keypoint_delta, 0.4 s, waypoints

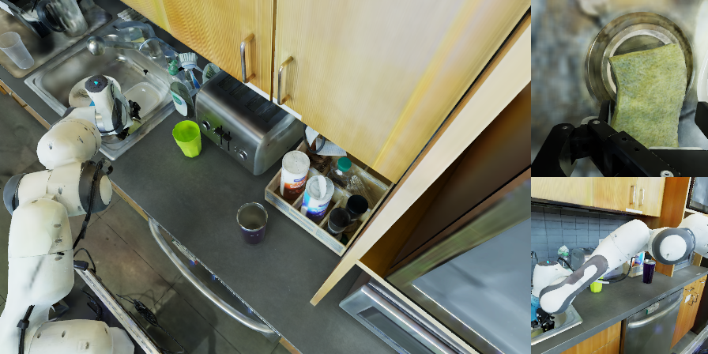R -518 1157 819, -2 98 21, 35 -19 92, 79. Camera 1181, 1 89 46, 100 -1 0

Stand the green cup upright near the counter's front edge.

R516349480503499502494502496
